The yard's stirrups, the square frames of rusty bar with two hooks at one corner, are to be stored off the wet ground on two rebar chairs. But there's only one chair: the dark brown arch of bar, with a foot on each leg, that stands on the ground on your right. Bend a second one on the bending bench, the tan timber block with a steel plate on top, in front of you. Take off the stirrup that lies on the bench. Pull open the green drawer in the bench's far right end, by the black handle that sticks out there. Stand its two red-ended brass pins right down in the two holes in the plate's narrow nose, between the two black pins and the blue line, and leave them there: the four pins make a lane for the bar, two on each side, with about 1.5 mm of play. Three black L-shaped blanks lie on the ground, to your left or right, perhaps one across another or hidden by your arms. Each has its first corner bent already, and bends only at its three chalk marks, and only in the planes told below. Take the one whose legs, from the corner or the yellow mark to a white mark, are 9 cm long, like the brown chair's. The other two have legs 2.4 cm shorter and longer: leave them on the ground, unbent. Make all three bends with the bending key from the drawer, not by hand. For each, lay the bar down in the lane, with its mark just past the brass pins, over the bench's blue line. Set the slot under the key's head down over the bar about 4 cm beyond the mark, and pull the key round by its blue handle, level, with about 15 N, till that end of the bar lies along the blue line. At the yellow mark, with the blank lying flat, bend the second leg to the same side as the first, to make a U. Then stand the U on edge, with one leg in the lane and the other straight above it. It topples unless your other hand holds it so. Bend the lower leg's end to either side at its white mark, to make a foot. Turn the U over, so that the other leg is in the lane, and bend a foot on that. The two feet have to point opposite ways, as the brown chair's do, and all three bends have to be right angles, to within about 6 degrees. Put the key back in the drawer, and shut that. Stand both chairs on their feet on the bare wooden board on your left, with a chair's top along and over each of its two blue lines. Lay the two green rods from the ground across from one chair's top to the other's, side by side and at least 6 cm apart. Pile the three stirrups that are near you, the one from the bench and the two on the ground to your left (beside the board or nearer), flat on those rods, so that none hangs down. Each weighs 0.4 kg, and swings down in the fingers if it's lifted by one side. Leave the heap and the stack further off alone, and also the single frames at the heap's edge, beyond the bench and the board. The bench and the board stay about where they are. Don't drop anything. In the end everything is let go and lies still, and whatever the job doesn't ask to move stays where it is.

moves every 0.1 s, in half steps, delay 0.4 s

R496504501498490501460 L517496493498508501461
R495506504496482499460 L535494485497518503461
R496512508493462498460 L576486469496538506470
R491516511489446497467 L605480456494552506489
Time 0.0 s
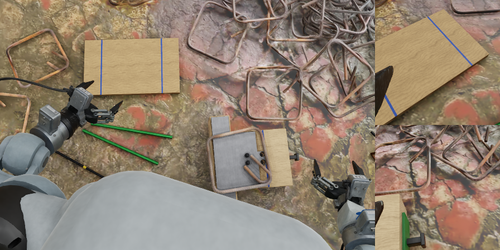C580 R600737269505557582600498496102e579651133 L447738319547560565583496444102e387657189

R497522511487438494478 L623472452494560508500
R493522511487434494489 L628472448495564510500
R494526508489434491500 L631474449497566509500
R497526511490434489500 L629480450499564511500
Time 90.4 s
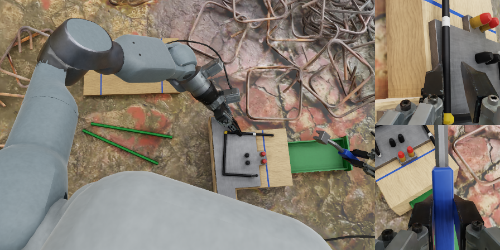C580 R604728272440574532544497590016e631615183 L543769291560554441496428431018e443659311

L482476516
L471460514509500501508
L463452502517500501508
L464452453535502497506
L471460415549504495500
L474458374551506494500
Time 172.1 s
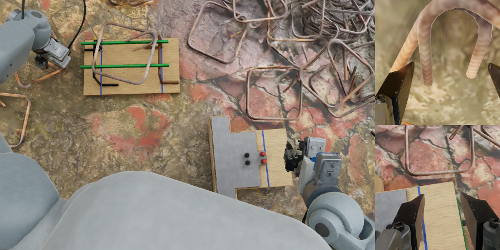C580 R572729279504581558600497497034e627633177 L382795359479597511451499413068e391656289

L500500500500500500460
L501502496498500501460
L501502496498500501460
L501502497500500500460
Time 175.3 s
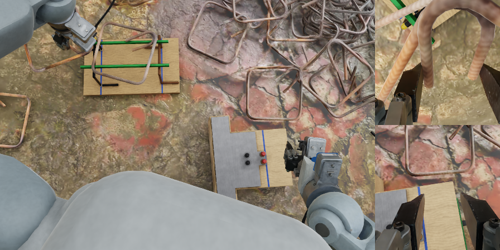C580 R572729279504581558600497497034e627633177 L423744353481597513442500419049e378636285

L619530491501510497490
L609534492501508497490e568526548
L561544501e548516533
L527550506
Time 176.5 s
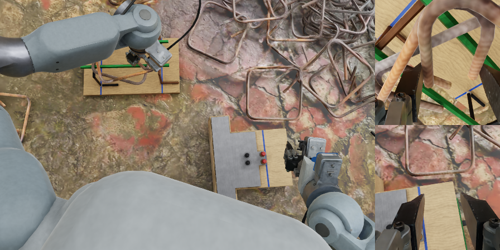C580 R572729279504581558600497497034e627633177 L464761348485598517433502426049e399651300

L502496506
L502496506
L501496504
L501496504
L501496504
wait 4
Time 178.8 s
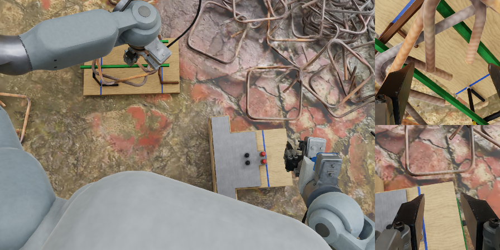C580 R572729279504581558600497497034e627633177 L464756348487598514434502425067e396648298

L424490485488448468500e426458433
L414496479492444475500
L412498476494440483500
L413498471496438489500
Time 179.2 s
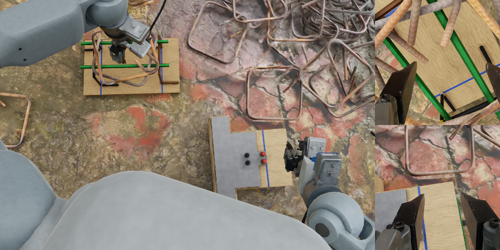C580 R572729279504581558600497497034e627633177 L456747345506600499457502410064e384642290

L410498468498438492500
L407500467498438494500
L407502465499438498500
L404504464500436500500
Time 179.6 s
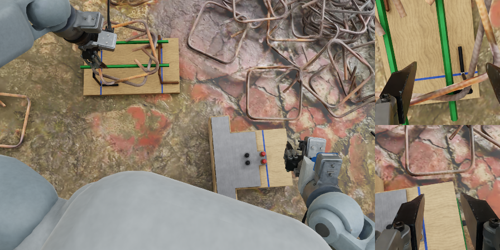C580 R572729279504581558600497497034e627633177 L442746342520598500494502400064e372633278

L406504461500434500500
L405510459500436500500
L406512461500436500500
L407516460502436499500
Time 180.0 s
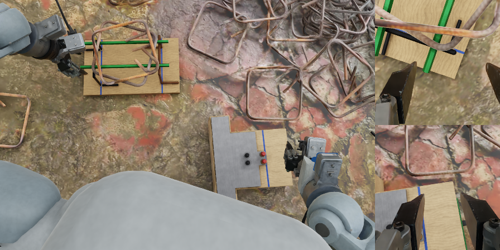C580 R572729279504581558600497497034e627633177 L421745337522597512546501411064e365618265

L408518462504436499500
L409522460506436498500
L408524462506436498500
L410528462508436498500
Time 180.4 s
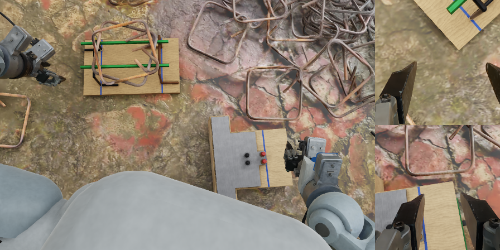C580 R572729279504581558600497497034e627633177 L404747333516596522579501439064e363607260

L407530467510436499500
L407534465511434501500
L409538466513436502500
L415542464514436504500
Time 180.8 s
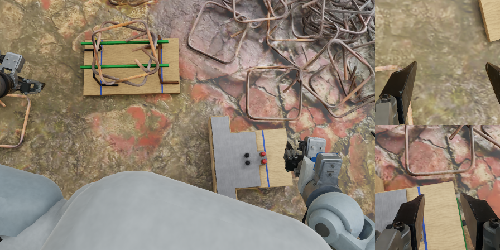C580 R572729279504581558600497497034e627633177 L384751327504594534599500488064e363602258

L411542464513436506500
L418538468513440506500
L419536471511442509500
L433530475507452510500
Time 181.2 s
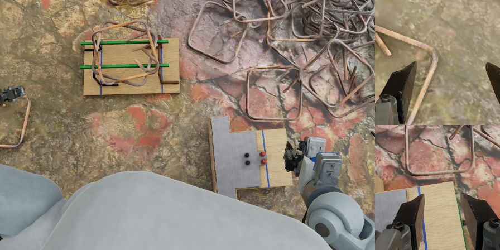C580 R572729279504581558600497497034e627633177 L367756322488591541595499531064e363604259

L446524484507462508500
L463514489506476504500
L475510493503486503500
L486504496501492502500
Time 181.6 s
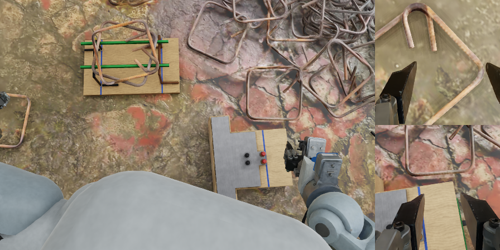C580 R572729279504581558600497497034e627633177 L349764315464586538571499571064e363613263

L496502499
hold
hold
hold
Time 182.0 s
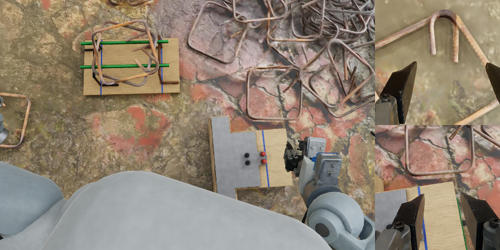C580 R572729279504581558600497497034e627633177 L343767314458584535561498579064e364618265

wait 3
L496516506
L489530512
L472564524
L453590530501496502500
L452592526
L455578523
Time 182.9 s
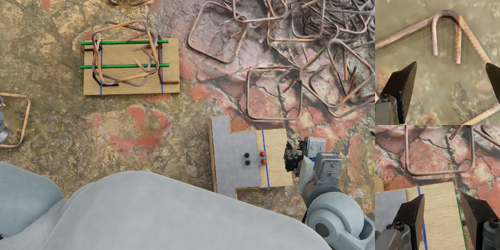C580 R572729279504581558600497497034e627633177 L342770315458584534560498580064e365623266

L468558512
L480542504e513550487
L489524499e505530482
L492514496
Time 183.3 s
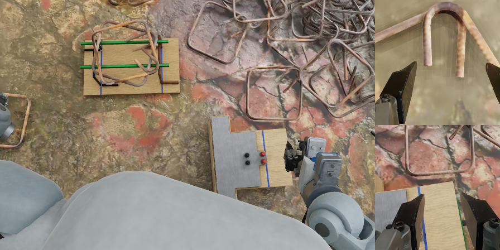C580 R572729279504581558600497497034e627633177 L337786320458584534559498581064e369635269

L495506497
L497504499
L499502496498500501460
L499502496498500501460
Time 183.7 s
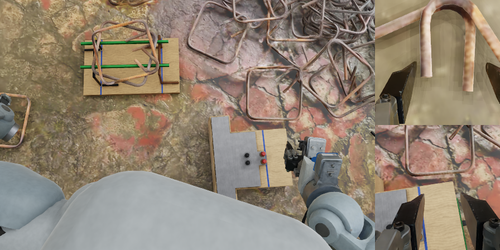C580 R572729279504581558600497497034e627633177 L334794321456583534559498581064e371645268

L504502499499502498460e497504490
L504500499500502500460e497504490
L501500496500500500460
L503500497500500500460
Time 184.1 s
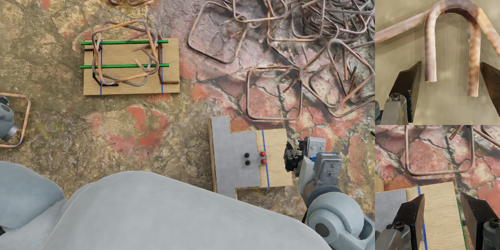C580 R572729279504581558600497497034e627633177 L334794321456583533558499581050e372645268

hold
hold
hold
hold
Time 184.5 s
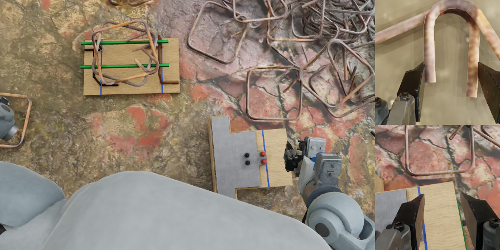C580 R572729279504581558600497497034e627633177 L334794321456583534559498581046e371645267

L499484498
L499466498
L494428502
L493402504
L508396512
L523404514502504499490
L547414521501508497490
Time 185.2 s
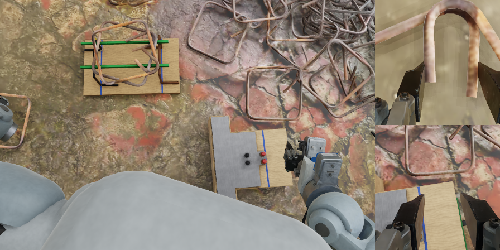C580 R572729279504581558600497497034e627633177 L334788319456584533559499581046e369638267

L557420526501510497490
L577428536501512497490
L586434539502514499490
L601440547503516497490
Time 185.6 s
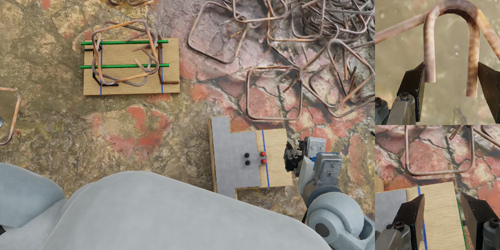C580 R572729279504581558600497497034e627633177 L336770321456584534560499580046e365623265

L606444550503518497490
L614448554503520497490
L616450553503520497490
L616454553501520497490
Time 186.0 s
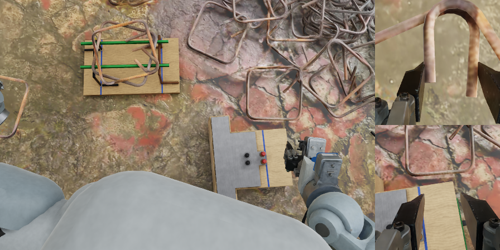C580 R572729279504581558600497497034e627633177 L350757327460584537567499574046e363613263

L618460554501520497490
L621468556503520497490
L619472556503520497490
L618478554503520497490
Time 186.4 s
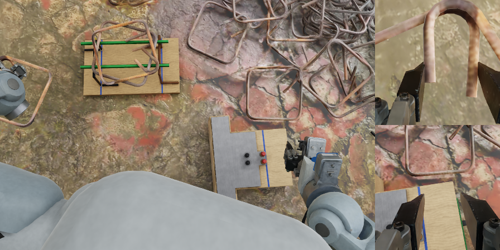C580 R572729279504581558600497497034e627633177 L375746337467584542577499563046e364613263

L617482557503520497490
L619492556503520497490
L620496558504520499490
L617504557504520499490e536586533
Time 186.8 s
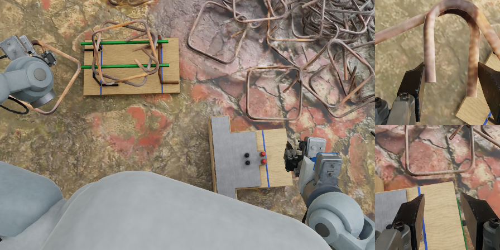C580 R572729279504581558600497497034e627633177 L396742345473585546585498553046e365620266

L616508559503520497490e543586535
L611512557501518497490
L611512557502518499490
L602514555504516499490
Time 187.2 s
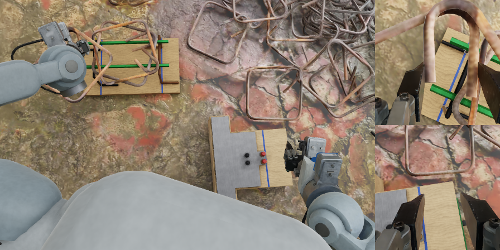C580 R572729279504581558600497497034e627633177 L421742354482585550592496540046e370633272

L591522546502514499490
L550538532501508502490
L519548521
L494542508
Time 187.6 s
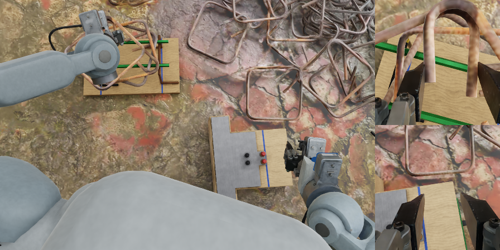C580 R572729279504581558600497497034e627633177 L448746365492585553597494525046e380650280

L495526504
L498512507
L500506506
L499502504
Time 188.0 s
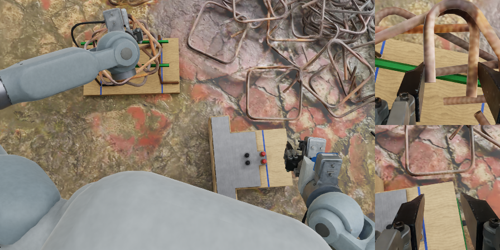C580 R572729279504581558600497497034e627633177 L455755368493585552598495521046e387657284

hold
hold
hold
hold
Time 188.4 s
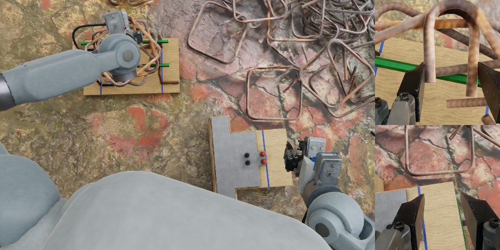C580 R572729279504581558600497497034e627633177 L454756369493585553598495521046e388658284

hold
hold
L501500502502502499519
L501500502500502500519
L497500499500500500517
L497502497500500500506
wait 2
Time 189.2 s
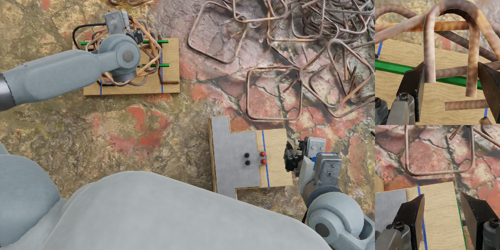C580 R572729279504581558600497497034e627633177 L455756370493584554598495520058e388658284

hold
L501486497
L499470498
L500442494
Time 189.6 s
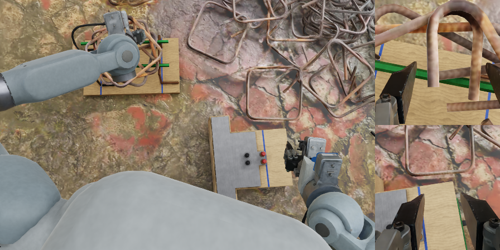C580 R572729279504581558600497497034e627633177 L454756369493584554598495521064e387657284

L499420492
L498412473
L493416458
L494432454
L495446458
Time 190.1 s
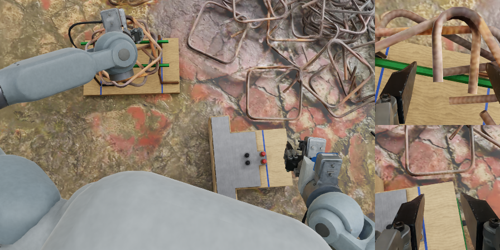C580 R572729279504581558600497497034e627633177 L453747368493584553598495521064e384653283

L498464469
L500476481
L501490491
L499496496
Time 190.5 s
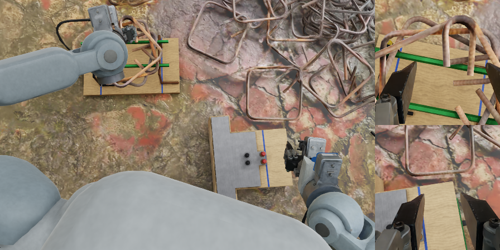C580 R572729279504581558600497497034e627633177 L451734361493584554598495521064e378646280

hold
hold
hold
hold
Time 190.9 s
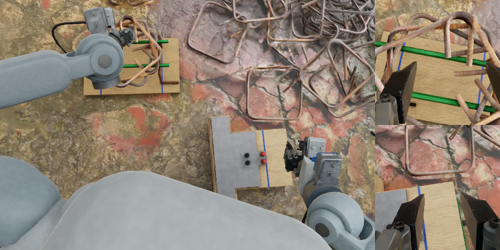C580 R572729279504581558600497497034e627633177 L451730357494584554598495520064e376643279

hold
hold
hold
hold
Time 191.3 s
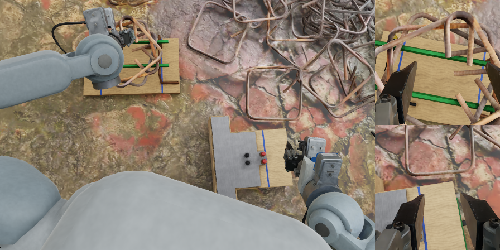C580 R572729279504581558600497497034e627633177 L451730357493584554598495520064e376643279

hold
hold
hold
hold
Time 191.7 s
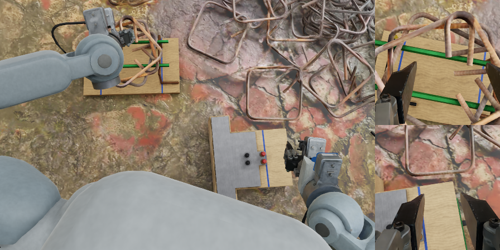C580 R572729279504581558600497497034e627633177 L450730357493584554598495520064e376643279

done
